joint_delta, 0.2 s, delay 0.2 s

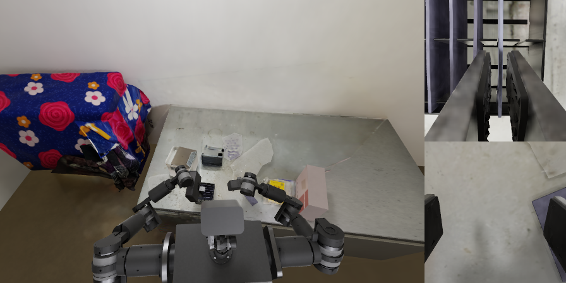R joints 145 -90 26 88 39 -101 -115, 414 -160 88, 24 6 -97, 8 -100 -4, 59. L joints -126 -97 147 -85 -37 95 34, 389 76 77, -4 -30 -95, -99 16 0, 8. Camera -113 35 1246, 62 -4 -79, -5 -100 0

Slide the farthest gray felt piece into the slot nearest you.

R539537515452600468302501 L506505498495499496502499
